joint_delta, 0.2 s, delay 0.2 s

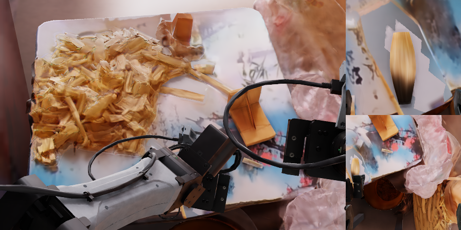R joints -12 76 97 -84 -7 -10, 275 -199 309, 47 2 -88, 0 -100 -2, 98. L joints -34 95 55 -29 -13 -29, 315 -9 52, 41 -2 -91, -5 -100 0, 98. Camera -32 -36 818, 55 9 -83, 16 -99 0

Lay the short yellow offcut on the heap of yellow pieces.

L497506497519480481500
